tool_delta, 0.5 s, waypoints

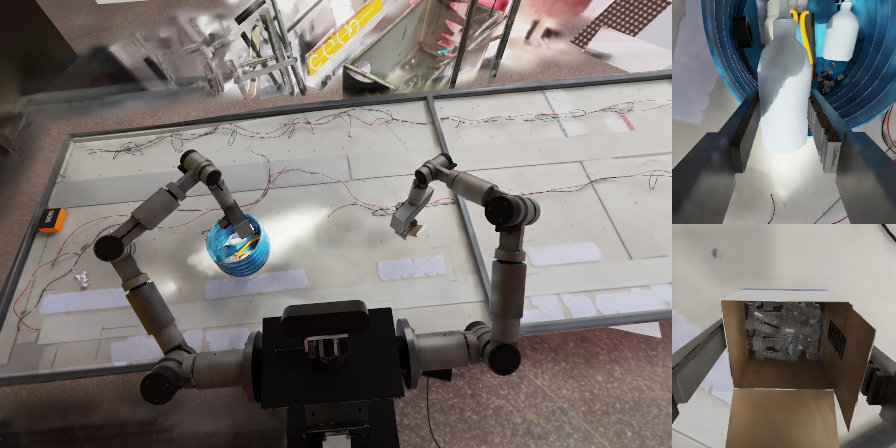R 220 1088 555, -1 100 1, 67 0 74, 60. L -323 1000 503, 1 100 1, -56 -1 83, 26. Camera 1174, -2 89 46, 100 2 0

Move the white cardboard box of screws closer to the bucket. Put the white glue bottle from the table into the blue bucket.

R500500500500500501493 L529532607500501501493
